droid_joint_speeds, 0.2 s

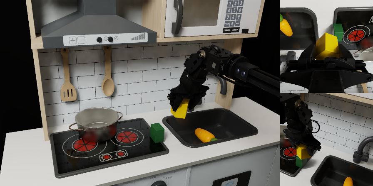R joints 0 -19 16 1 65 2, 289 2 194, 46 2 -89, 4 100 4, 40. Camera -190 334 467, 84 -38 -39, -40 -92 3

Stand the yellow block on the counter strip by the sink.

[0.03, 0.03, 0.27, -0.02, -0.17, 0.01, 1.00]
